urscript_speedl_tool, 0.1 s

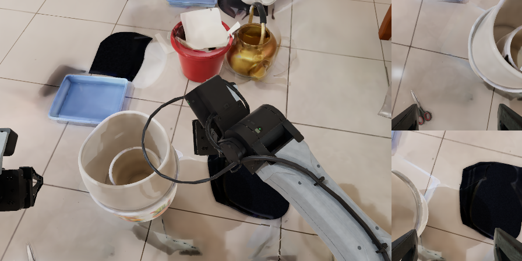R 46 554 330, -7 83 56, 100 1 10, 65. L -328 532 214, 0 85 52, 100 -2 3, 66. Camera 968, 0 85 52, 100 0 0

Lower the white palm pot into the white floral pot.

speedl(in_tool([0.000, 0.000, 0.000, 0.00, 0.00, 0.00]), a=5) # right
rq_move(83) # right
speedl(in_tool([0.000, 0.000, 0.000, 0.00, 0.00, 0.00]), a=5) # left
rq_move(83) # left
